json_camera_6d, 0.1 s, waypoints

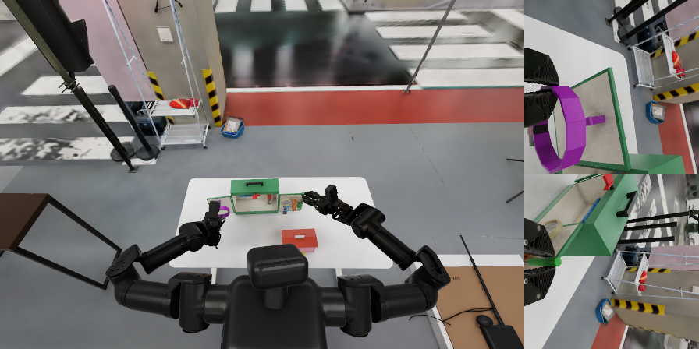R 216 107 1188, -59 -27 76, 75 -54 39, 11. L -270 204 1225, -25 -20 95, 96 6 27, 3. Camera 1263, -2 -62 -79
{"right": {"position": [0.216, 0.107, 1.188], "rotation": [-0.307, -0.800, -0.516, 0.748, -0.538, 0.388], "gripper": 0.011}, "left": {"position": [-0.270, 0.204, 1.225], "rotation": [0.108, -0.978, -0.178, 0.962, 0.057, 0.266], "gripper": 0.003}}

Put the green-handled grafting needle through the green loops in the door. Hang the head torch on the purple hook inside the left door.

{"right": {"position": [0.215, 0.106, 1.188], "rotation": [-0.313, -0.798, -0.515, 0.747, -0.542, 0.385], "gripper": 0.000}, "left": {"position": [-0.271, 0.191, 1.235], "rotation": [0.104, -0.979, -0.178, 0.964, 0.055, 0.260], "gripper": 0.000}}
